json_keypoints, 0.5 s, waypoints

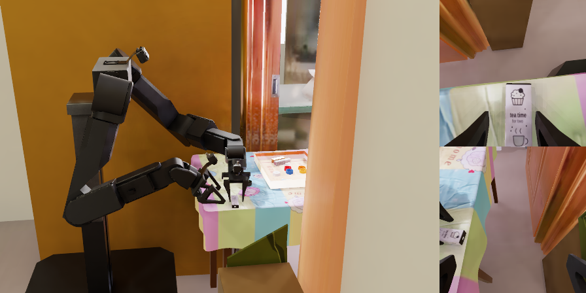R 332 -265 102, 83 1 -56, 1 -100 0, 99. L 408 -143 20, -6 -57 -82, -99 11 0, 42. Camera 150 -1693 791, 12 93 -34, 99 -13 0
{"right": {"points": [232.3, -266.0, 168.8, 330.9, -205.1, 101.5, 332.4, -324.5, 101.6]}, "left": {"points": [415.6, -74.2, 118.4, 377.6, -139.7, 20.3, 439.4, -146.3, 20.5]}}

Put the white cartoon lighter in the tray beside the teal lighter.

{"right": {"points": [232.4, -265.9, 168.7, 330.9, -204.9, 101.4, 332.6, -324.3, 101.4]}, "left": {"points": [413.6, -74.1, 115.1, 375.4, -139.5, 17.2, 436.3, -146.0, 16.9]}}
